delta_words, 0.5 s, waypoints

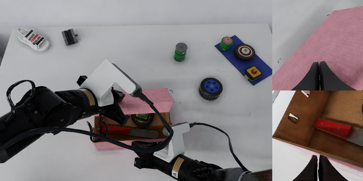R -12 637 188, -74 45 50, 66 64 40, 0. L -54 518 275, 44 75 50, 72 4 -70, 0. Camera 706, -2 87 49, 100 2 0

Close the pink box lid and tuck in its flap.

R right 0 L right 4 down 39 near 13 tipnear 3 cw 2 tipleft 2
